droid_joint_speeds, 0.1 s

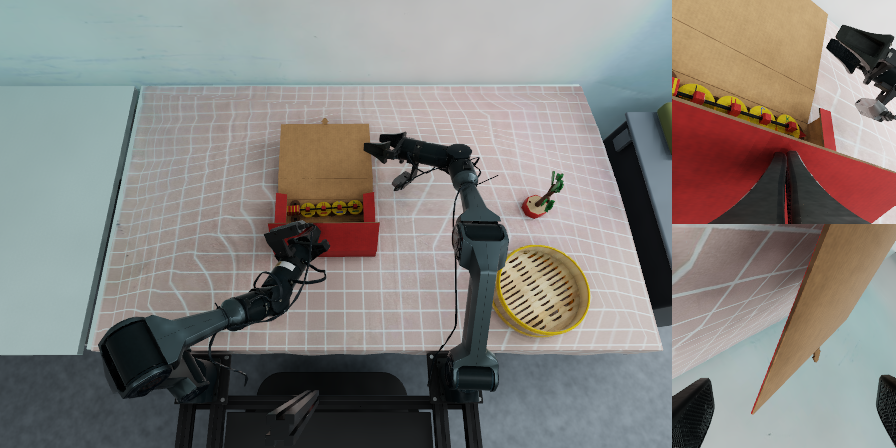R joints -4 147 -116 85 62 105, 584 -128 85, 40 87 -30, -64 50 58, 89. L joints -55 89 -38 -58 -32 -4, 312 33 138, 81 -36 -47, -1 -80 60, 0. Camera 6 -21 1016, 35 0 -94, 0 -100 0

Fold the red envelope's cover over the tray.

[0.00, 0.00, 0.00, 0.00, 0.00, 0.00, 0.09, 0.22, 0.26, -0.15, 0.36, 0.12, 0.02, 1.00]
